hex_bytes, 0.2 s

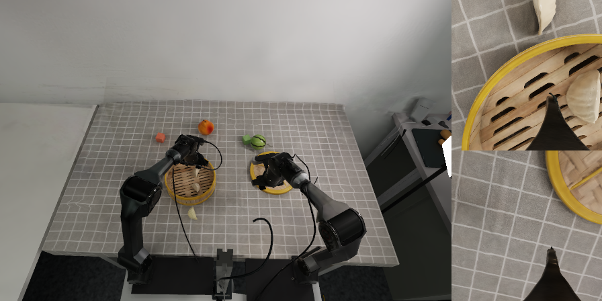R 185 889 440, -2 99 12, 97 -1 24, 42. L -119 948 567, 1 98 21, 96 5 -27, 45. Camera 1023, 2 83 56, 100 -3 0

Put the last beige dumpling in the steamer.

80080080080080080090EA2972A7AD7287F7647804
